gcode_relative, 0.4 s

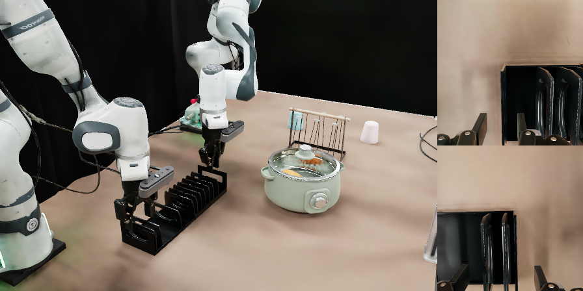R 235 -334 85, -1 0 -100, -8 -100 0, 72. L 266 46 87, 0 0 -100, -7 -100 0, 36. Camera 873 -1074 761, -42 80 -42, 89 46 0

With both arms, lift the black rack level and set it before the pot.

T1 G91 G1 X0.1 Y-0.1 Z-15.2 A0.0 B0.0 C0.0 S72.3
T2 G91 G1 X0.0 Y0.2 Z-15.4 A0.0 B0.0 C0.0 S36.0
